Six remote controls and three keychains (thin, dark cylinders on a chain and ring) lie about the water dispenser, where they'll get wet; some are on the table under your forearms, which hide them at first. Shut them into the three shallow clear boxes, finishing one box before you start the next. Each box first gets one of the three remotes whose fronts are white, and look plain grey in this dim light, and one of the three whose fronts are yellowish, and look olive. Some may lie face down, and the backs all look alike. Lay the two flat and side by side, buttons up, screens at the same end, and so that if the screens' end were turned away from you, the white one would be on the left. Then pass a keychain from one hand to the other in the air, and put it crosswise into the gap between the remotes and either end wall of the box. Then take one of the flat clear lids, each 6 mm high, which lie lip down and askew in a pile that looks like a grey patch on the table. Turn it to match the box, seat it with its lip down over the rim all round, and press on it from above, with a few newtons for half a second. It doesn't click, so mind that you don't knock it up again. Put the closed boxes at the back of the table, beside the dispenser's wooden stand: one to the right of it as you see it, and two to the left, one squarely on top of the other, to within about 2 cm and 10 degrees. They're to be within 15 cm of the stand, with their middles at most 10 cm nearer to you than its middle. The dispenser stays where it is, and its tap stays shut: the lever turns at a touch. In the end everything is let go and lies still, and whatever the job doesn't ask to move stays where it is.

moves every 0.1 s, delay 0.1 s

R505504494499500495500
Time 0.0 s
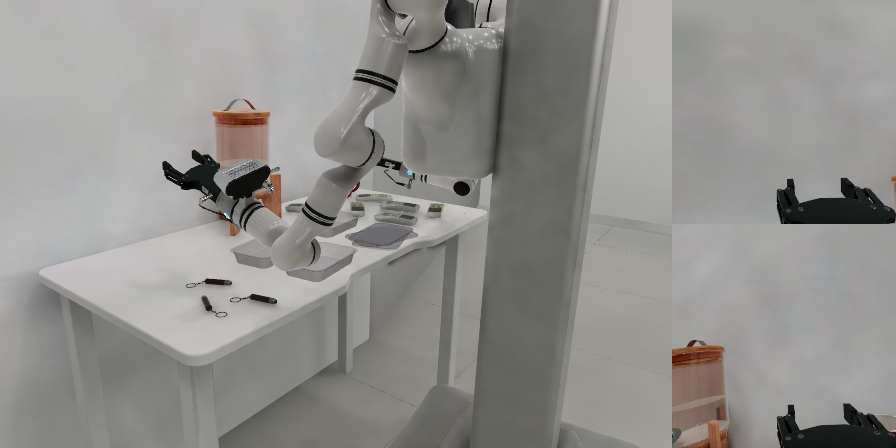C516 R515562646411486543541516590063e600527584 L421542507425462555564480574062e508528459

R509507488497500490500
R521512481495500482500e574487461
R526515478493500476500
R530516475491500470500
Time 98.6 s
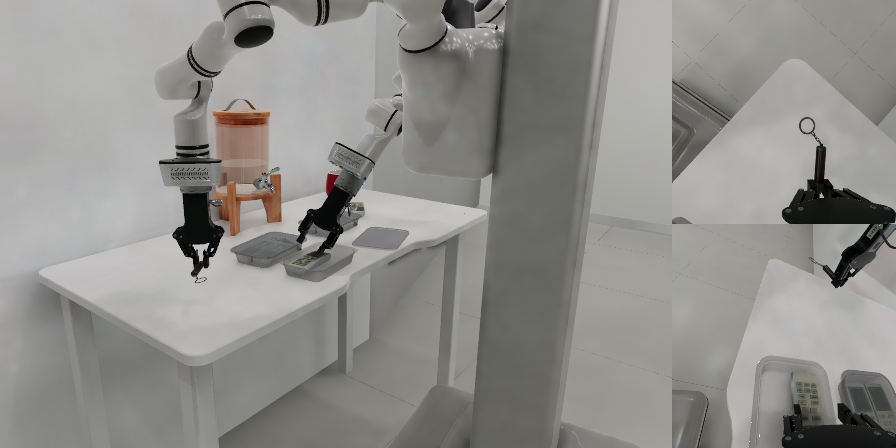C516 R485590523448581474422466552052e552511592 L437588477500600499400500493012e469479444

R511482543494526492508
R516498557491535489500
R518504565491539488500
R519503565491540488500
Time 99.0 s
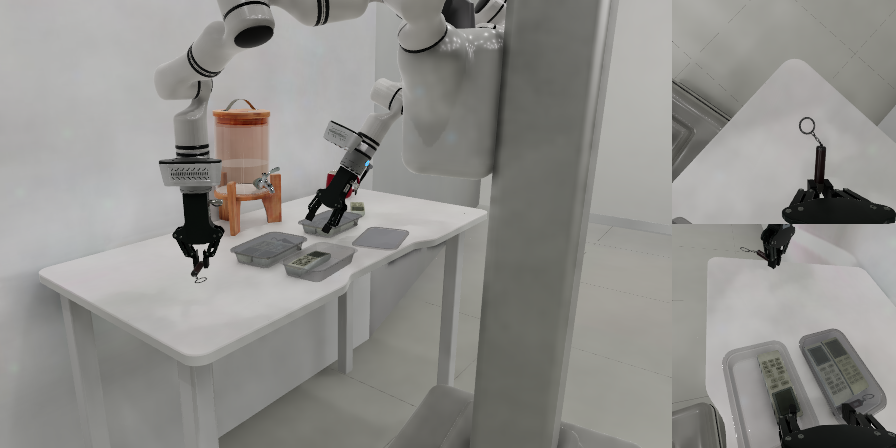C516 R490585544451586488451483585059e559511598 L437588477500600499400500493012e469479444

R520503566491541489500
R520504566491542490500
R520504566492542491500
R521504566493542492500
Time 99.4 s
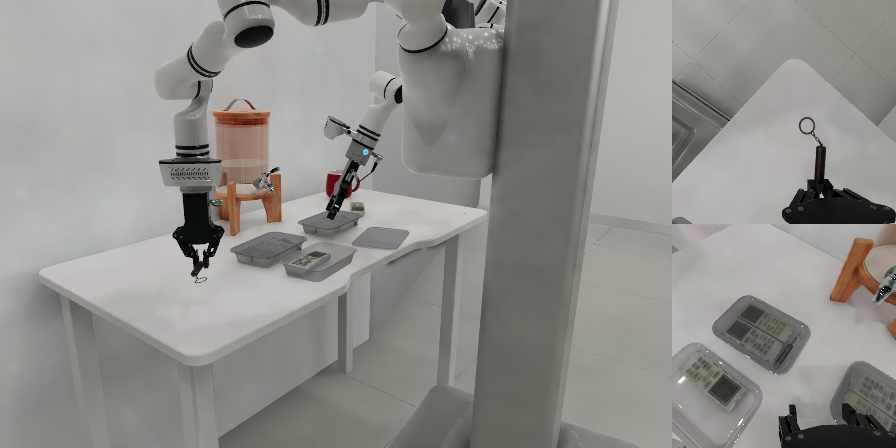C516 R497586571461592503509500600059e569514602 L437588477500600499400500493012e469479444

R521504566494542493500
R522504566495543493500
R521504565496543494500
R521504565497543495500
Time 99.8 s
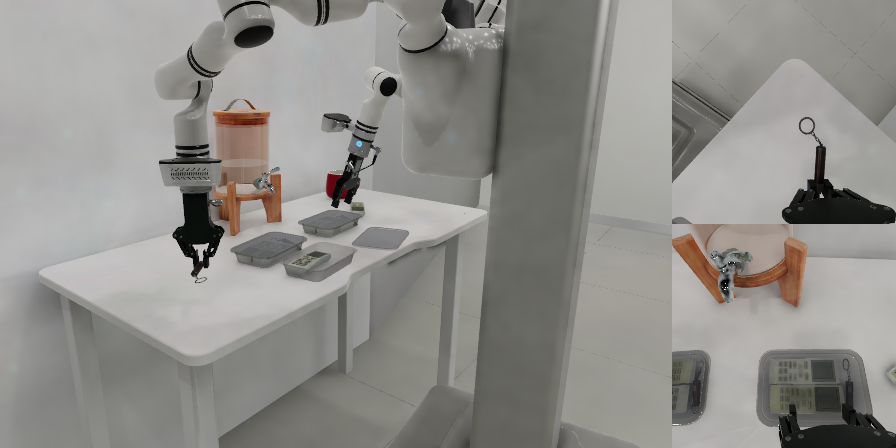C516 R505586598476596516566504575059e573514604 L437588477500600499400500493012e469479444

R521504564498542496500
R521503563500542497500
R517502554501537497500
R515501547501531497500
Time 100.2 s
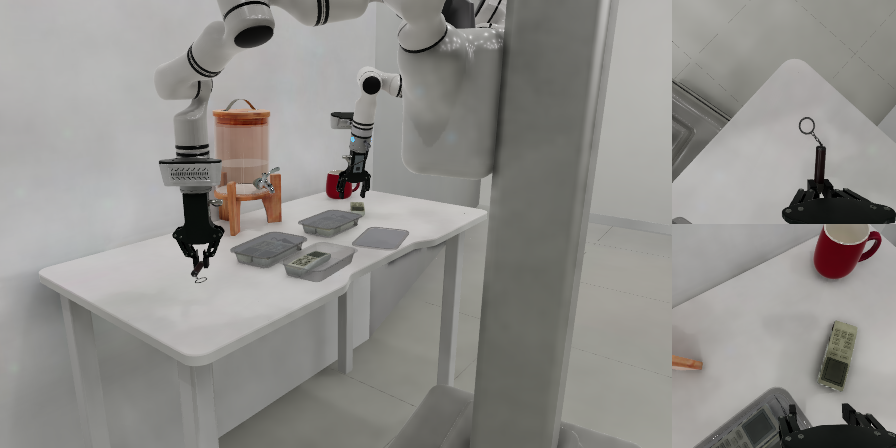C516 R513588623492597524597502524059e571512605 L437588477500600499400500493012e469479444

R510500534501523499500
R507500526501517499500
R503501513500509499500
R501500505
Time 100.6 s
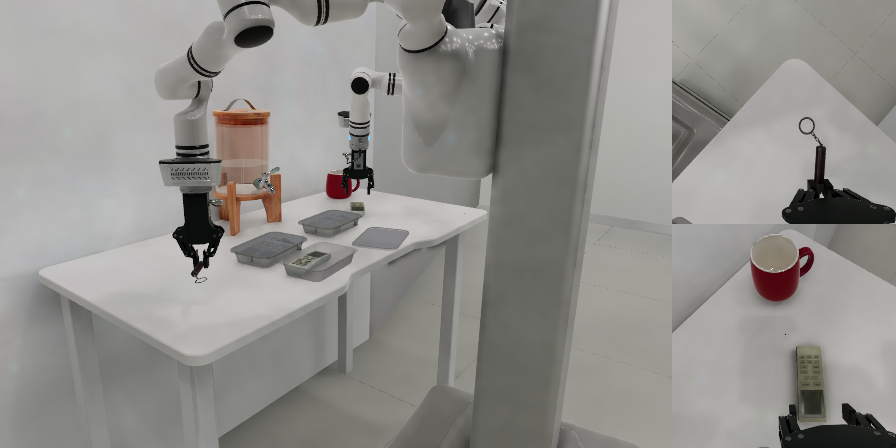C516 R516588634501597526600500499059e568510606 L437588477500600499400500493012e469479444

hold
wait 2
R501510503500499500500
R502519505
R504526506500499500500
